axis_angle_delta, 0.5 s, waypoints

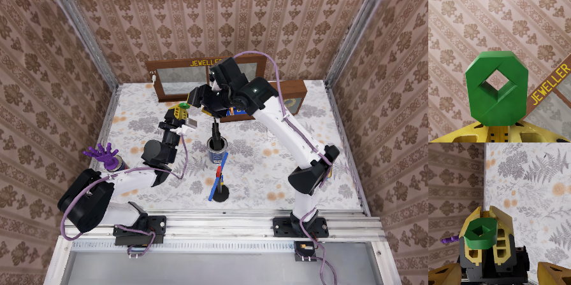R 308 61 360, 33 69 -64, 5 -69 -72, 51. L 338 131 316, 91 -23 35, 8 -72 -69, 10. Camera -172 -22 947, 50 4 -86, 2 -100 -4

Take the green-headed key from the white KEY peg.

right position: 0.4 0.7 -0.5; rotation: 0.30 -0.73 0.62 0.6; gripper: 5.2
left position: 0.3 -0.3 -1.1; rotation: 0.76 0.65 0.05 3.0; gripper: 0.0
